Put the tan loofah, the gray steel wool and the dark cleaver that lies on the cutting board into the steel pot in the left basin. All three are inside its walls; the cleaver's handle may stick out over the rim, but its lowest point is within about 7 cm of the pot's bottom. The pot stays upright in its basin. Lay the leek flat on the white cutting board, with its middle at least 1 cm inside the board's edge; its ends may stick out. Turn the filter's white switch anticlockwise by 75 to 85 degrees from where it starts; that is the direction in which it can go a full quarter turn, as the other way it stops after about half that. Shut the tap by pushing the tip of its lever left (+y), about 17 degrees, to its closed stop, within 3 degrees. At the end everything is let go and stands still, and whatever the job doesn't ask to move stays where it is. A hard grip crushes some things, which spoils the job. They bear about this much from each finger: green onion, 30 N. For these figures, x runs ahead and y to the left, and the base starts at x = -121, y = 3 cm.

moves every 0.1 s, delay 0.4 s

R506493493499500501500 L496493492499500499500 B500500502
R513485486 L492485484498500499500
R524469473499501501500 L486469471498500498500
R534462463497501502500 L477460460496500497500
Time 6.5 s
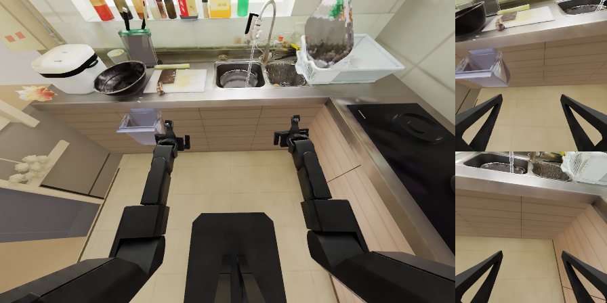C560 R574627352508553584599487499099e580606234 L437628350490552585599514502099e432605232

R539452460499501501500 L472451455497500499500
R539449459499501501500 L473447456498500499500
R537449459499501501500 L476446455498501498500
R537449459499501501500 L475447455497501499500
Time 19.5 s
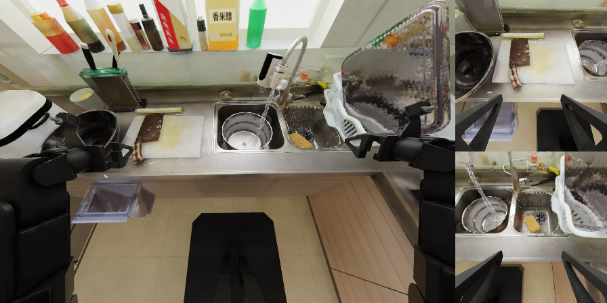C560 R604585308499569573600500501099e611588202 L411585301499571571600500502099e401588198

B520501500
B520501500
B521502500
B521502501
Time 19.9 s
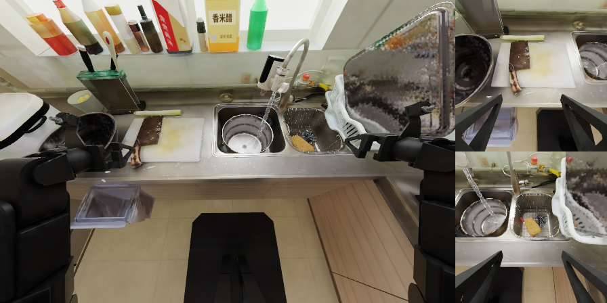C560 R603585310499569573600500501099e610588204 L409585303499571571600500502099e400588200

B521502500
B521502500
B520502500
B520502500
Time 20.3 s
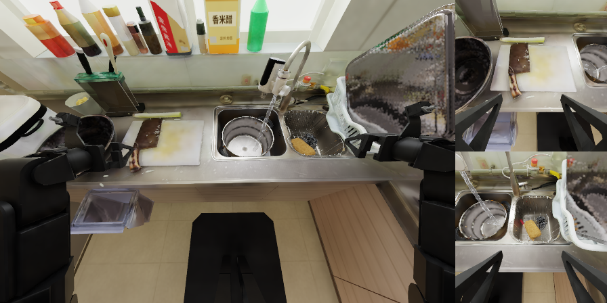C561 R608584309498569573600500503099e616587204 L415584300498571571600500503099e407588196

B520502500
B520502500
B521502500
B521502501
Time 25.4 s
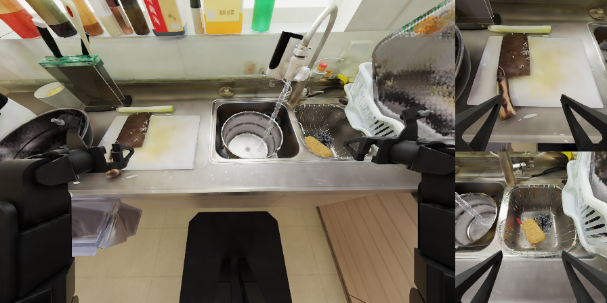C560 R606586310499570572600500501099e613587204 L412585303499571570600499502099e404587200

R499497503
R499498502
hold
hold
hold
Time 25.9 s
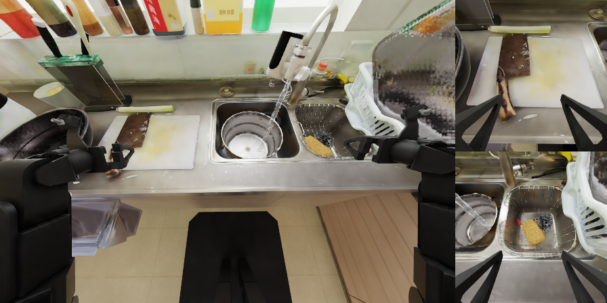C560 R606585310499569572600500501099e613587205 L413585303499571570600499502099e404587200

R500501511499497500460
R501501523499495500460
R503502543498493500460
R504505554497491500468e531481552
R504506563496490500484e532476559
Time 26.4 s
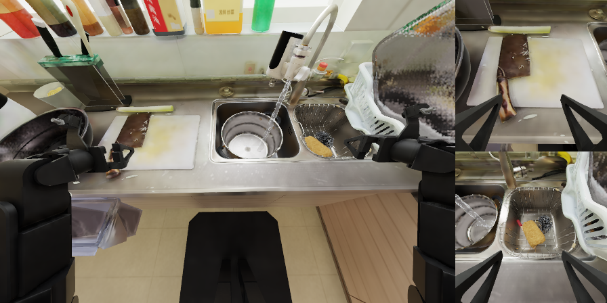C560 R606585311499569573600500502093e613587207 L413585303499571570600499502099e404587200

R508509562494490498495
R506509565495490500500
R507510565495491500500
R510510563495492500500
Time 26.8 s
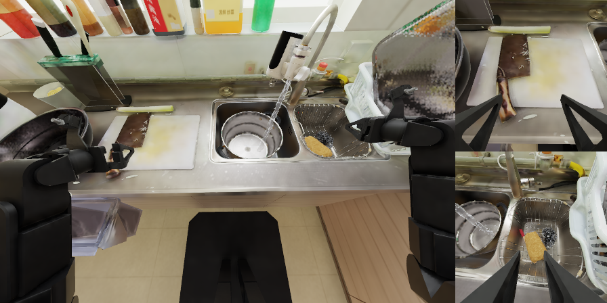C560 R605583328490568572599500513036e620583223 L413585303499571570600499502099e404587200

R510510561495492500500
R509511552494493501500
R509512544494495501500
R504514532495497501500
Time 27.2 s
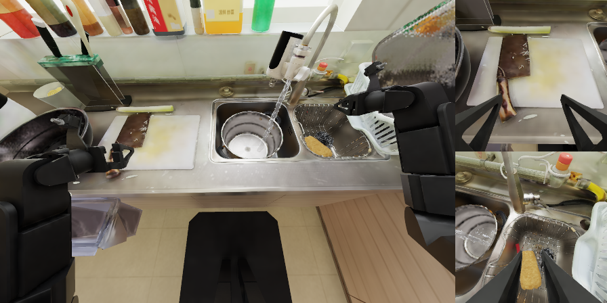C560 R605583354480571568595498530033e625574248 L412585303499571570600499502099e404587200

R503515523495498501500
R501513511497499500500
R502510504
R499509499
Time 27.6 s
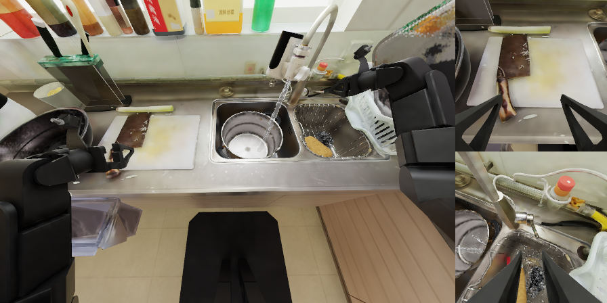C560 R607582374473573563591499541033e624565267 L412585303499571570600499502099e404587200

R499508499
R498508499
R499507499
R498505499
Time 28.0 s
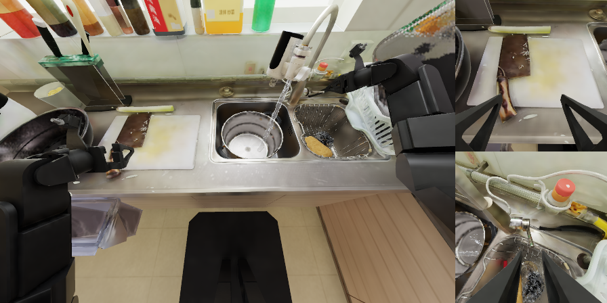C560 R608583379471574561591500542033e622562273 L413585303499571570600499502099e404587200

R500504499
R499502499
R500502499
R499502499
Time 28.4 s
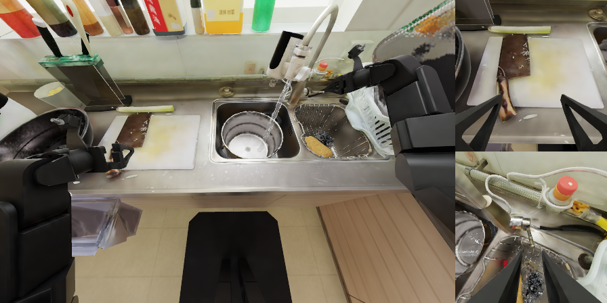C560 R607584379472574561590500543033e622562273 L413585303499571570600499502099e404587200

R500502499
R499502500
R499502500
R500502499
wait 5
R500503502
R500505504
R500506504
R498506505
R498505507
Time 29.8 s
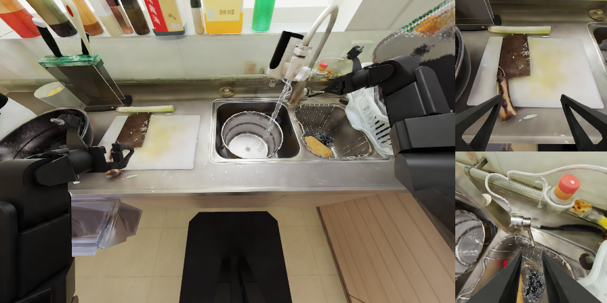C560 R607585379472574561590500543033e622562273 L413585303499571571600499502099e404587200

R498504507
R498502508
R498498509
R498497509
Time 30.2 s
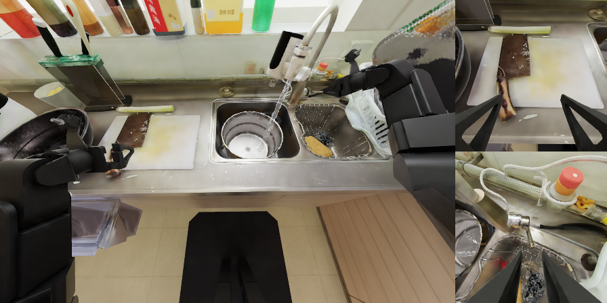C560 R607588379472575560591500542033e621562274 L413585303499571571600499502099e404587200

R498498509
R499499509
R498498509501500501500
R498499509
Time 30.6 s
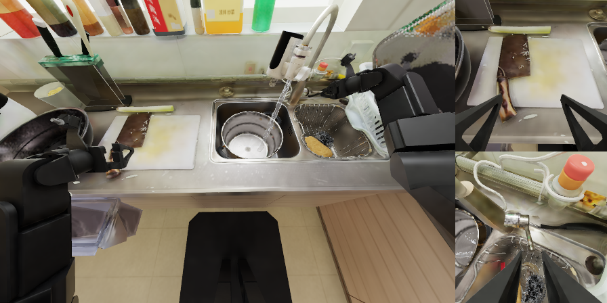C560 R607591380472575560591500542033e620562275 L412585303499571571600499502099e404587200

R498499509
R498498509
R495497507
R492495505
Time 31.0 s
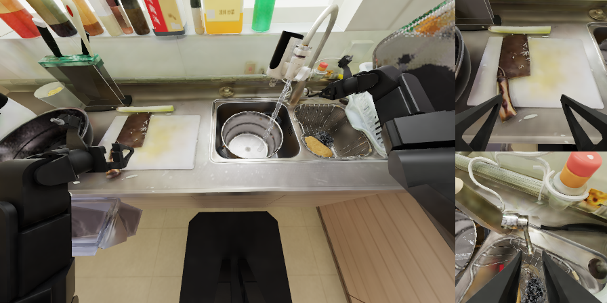C560 R607593382472575560591501542033e619562276 L412585303499571571600499502099e404587200

R492494505
R491493503
R491493502
R489493501
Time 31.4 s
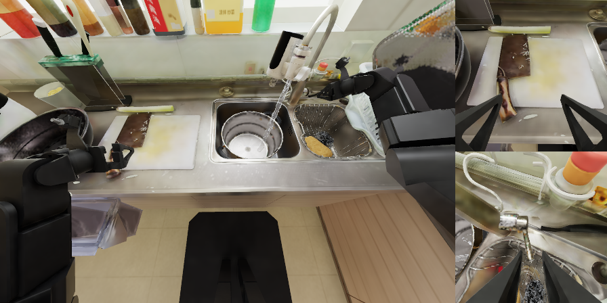C560 R606595383472575559591501542033e618562278 L412585303499571571600499502099e404587200

R489497499
R489498498
R490496499
R489494500
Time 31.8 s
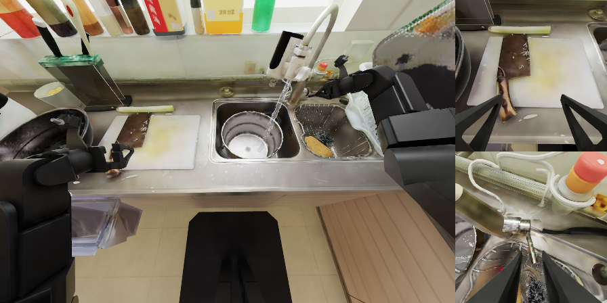C560 R604594384472575560591500542033e618562278 L412585303499571571600499502099e404587200

R488494500
R488494500
R488494500
R488495499
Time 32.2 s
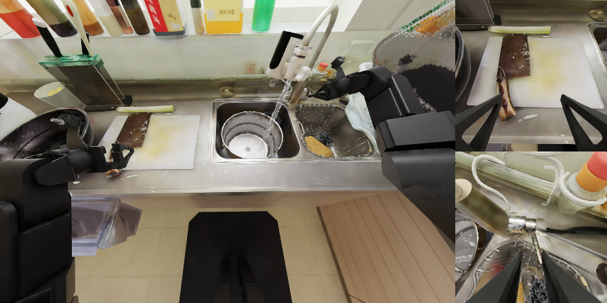C560 R602594382473576559591499542033e618564277 L412585303499571571600499502099e404587200

R489495499
R489495499
R489495499
R488495499
